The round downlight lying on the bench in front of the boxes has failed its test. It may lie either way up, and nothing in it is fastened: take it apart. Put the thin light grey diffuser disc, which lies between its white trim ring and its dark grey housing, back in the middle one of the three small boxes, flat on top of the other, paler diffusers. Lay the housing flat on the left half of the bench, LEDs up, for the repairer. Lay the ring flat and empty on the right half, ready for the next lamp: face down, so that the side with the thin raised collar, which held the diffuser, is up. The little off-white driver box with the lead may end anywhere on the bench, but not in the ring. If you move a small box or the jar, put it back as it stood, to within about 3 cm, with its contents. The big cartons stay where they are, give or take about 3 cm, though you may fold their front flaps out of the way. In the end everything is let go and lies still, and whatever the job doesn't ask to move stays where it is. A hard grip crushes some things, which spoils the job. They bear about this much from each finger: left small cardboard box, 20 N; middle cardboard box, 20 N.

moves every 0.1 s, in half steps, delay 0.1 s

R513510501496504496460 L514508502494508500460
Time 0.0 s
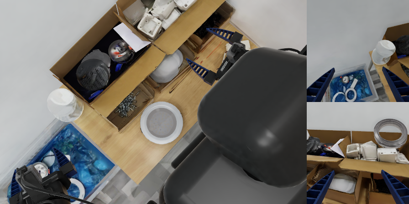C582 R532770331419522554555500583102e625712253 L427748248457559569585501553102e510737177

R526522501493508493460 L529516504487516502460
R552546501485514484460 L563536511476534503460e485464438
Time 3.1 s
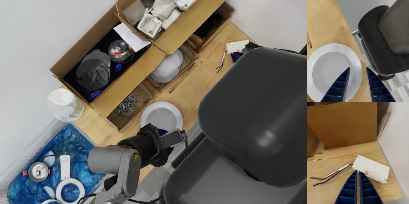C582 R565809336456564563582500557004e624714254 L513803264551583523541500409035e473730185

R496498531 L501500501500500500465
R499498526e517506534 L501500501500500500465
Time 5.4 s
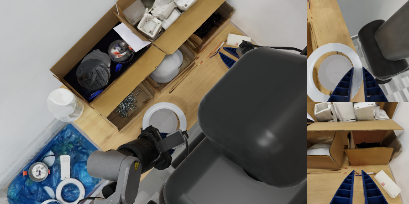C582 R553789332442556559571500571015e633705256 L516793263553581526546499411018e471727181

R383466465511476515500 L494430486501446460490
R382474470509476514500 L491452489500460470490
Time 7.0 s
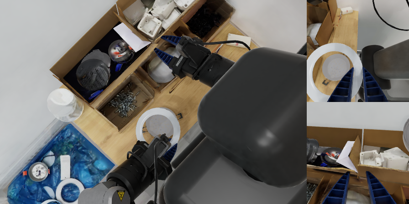C582 R503773333422535552555500583034e620728276 L514778261559564550574482436018e477717162

R492494509e495506514
hold
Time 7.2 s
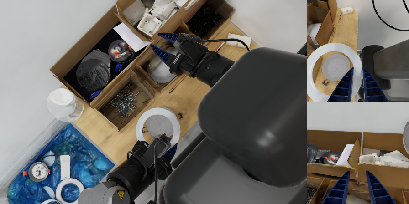C582 R501772335422534552556500583034e619729278 L514778261559564550574482436018e477717162

hold
hold
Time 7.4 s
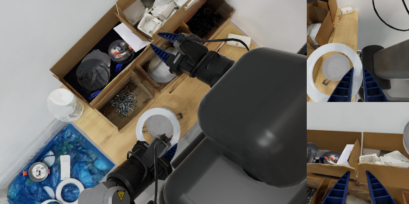C582 R501772335422534552556500583034e619729278 L514778261559564550574482436018e477717162

hold
R508492491 L499494504501492493490
R518488483 L500488508499484486490
R535494461486500509505 L504476517500470470490
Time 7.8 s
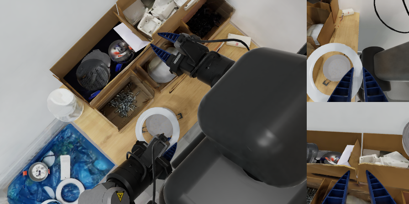C582 R502771335422533552556500583034e619729278 L514777261559563551575481437018e478717162

R547502448473498521505 L506466527500460457490
R562518440458498532500 L505462531500456443490
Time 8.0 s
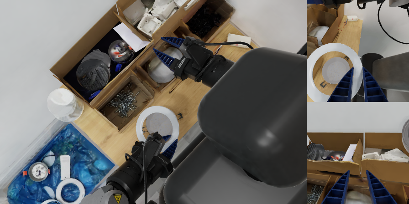C582 R505769329419532549554509584037e623725273 L515774264559554560580470448018e481717160

R569528435447496538500 L505456537500454431490
R574534435446494540500 L502456540502458426490
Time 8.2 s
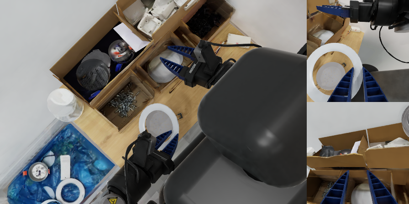C582 R510770322414528542549530581038e626720267 L515769267560541569579452460018e487719159

R570534437450492541500 L502458542501462423490
R567534440454490545500 L504460544503466425490
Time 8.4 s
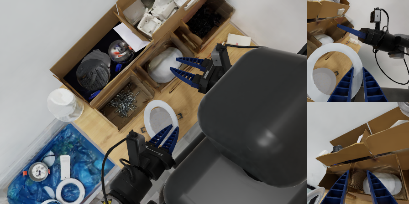C582 R516772315408521534540553575038e628717264 L515765272557524578568433471018e493722159

R565530440457488548500 L508462545503470425490
R555528447463486542500 L510462546506476422490
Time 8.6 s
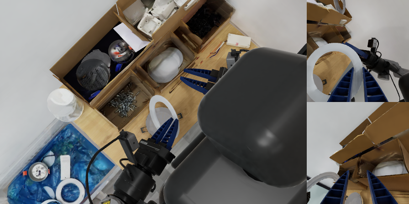C582 R523775308404509527525570566038e627718264 L515761276552509585551417478018e499726162

R547526451467482537500 L511462548508480419490e572542548
R533520463476484527500 L511466545510488426490e561538555
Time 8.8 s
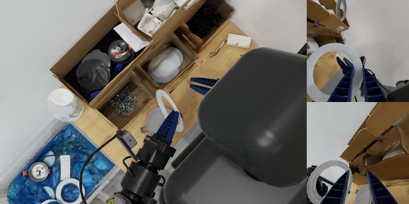C582 R528776303402497522510581557038e625721268 L516757281545493589527406479018e506729166

R521516476485490516500 L509468541512494433490
R508506488493496507500 L506478529510498453490
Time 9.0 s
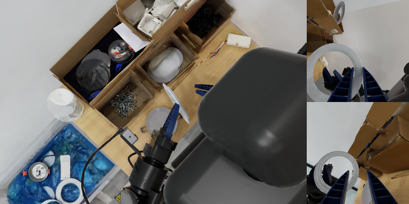C582 R532778299402490517500586552038e623725272 L517753285537479590503403476018e512733171

R501504496e503504521 L505484521507500468490
Re505500518 L502490510503500484490
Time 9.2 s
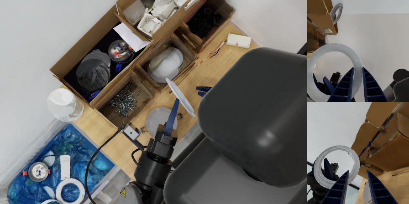C582 R532779299402488517498586550038e622726274 L517752288532471590489404473018e514735175

R500502494 L503494503
hold
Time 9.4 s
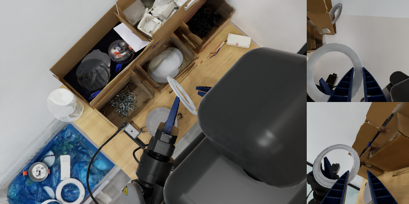C582 R532779298402488517498587550038e623726275 L517751289531469590485405473018e515736176

hold
L503496500
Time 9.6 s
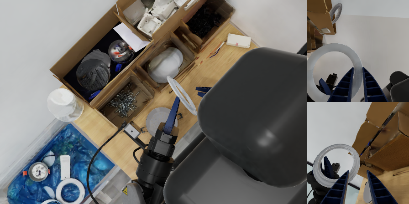C582 R532779298402488516498587550038e623726276 L517751289531469590485405473018e515736176

L503496500
hold
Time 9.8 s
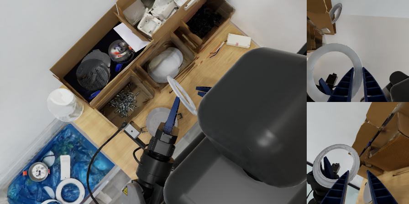C582 R532779298402488516498587550038e623726276 L517751289531469590485405473018e515736176

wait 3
R484496499
R469494502
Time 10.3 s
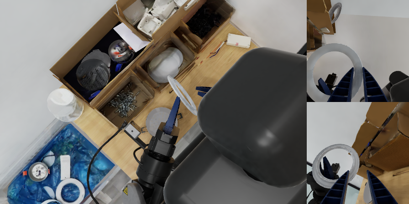C582 R532779298402489517498587550038e623726275 L518751289531469590484405472018e515736176

R452486503
R442486505
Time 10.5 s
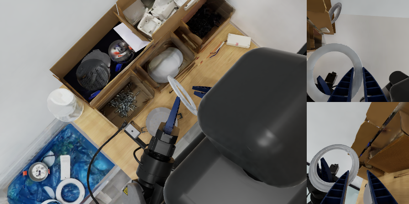C582 R528779299402489517499587550038e622726275 L518751289531469590484405472018e515736176

R448486504
R459488504
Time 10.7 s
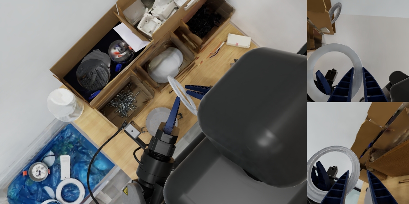C582 R523778299402489517499587550038e621727275 L518751289531468590484405472018e515736176

R479494503e496506513
R492496500e499502513
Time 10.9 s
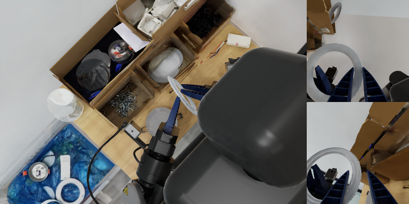C582 R520777300402489517499587550038e620727275 L518751289531468590484405472018e515736176

R498500496500498500462
R500500497500498500462
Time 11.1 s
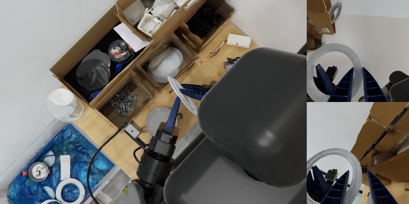C582 R519776300402488517498587550032e620728276 L518751289531468590484405472018e515736176

R500500500500500500475
R501502501500500500480
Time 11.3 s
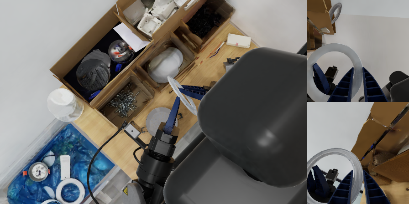C582 R519776299402488516498587550021e620728276 L518751289531469590484405472018e515736176

R501502501500500500480
R501502501500500500480
